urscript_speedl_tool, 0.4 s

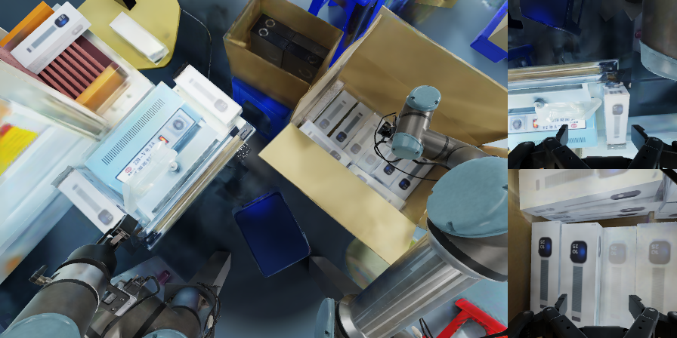R 522 922 215, 25 95 -20, -72 32 61, 88. L -323 530 -69, -31 90 31, -72 0 -70, 88. Camera 780, -2 99 14, 100 2 0

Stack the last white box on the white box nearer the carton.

speedl(in_tool([0.001, 0.000, 0.001, 0.00, 0.01, 0.00]), a=5) # right
rq_move(0) # right
speedl(in_tool([0.000, 0.000, 0.000, 0.00, 0.00, 0.00]), a=5) # left
rq_move(0) # left
